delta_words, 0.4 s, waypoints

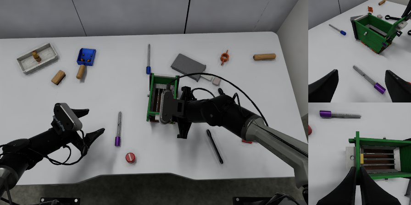R 43 704 268, -49 84 24, 11 -22 97, 5. L -189 702 243, 64 53 55, 65 0 -76, 73. Camera 853, -1 92 40, 100 1 0

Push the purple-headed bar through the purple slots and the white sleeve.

R left 4 down 2 tipnear 1 tipright 1 close 5 L right 0 ccw 1 close 1
